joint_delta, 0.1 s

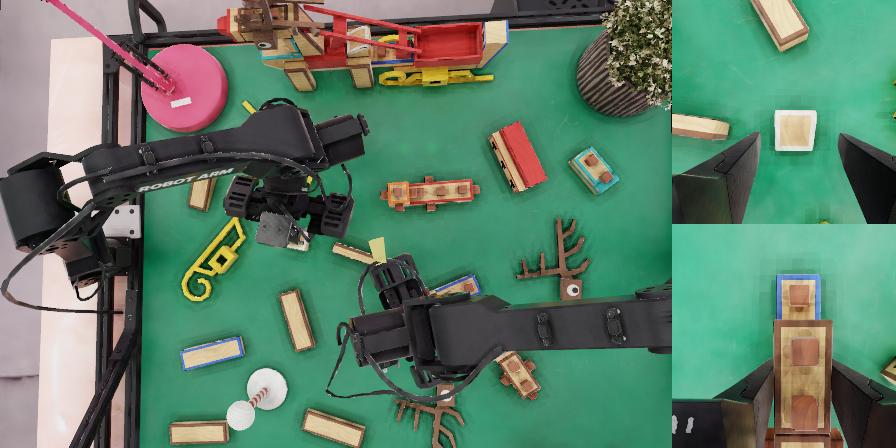R joints 11 120 86 -40 -2 -12, -90 -16 42, -10 26 -96, 92 40 1, 31. L joints 21 118 79 -69 24 127, 41 148 57, -49 10 -87, 20 98 0, 49. Camera 13 -20 822, 5 13 -99, 0 -99 -13

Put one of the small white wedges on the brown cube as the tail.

R500500500500500500486 L485503458556505487501
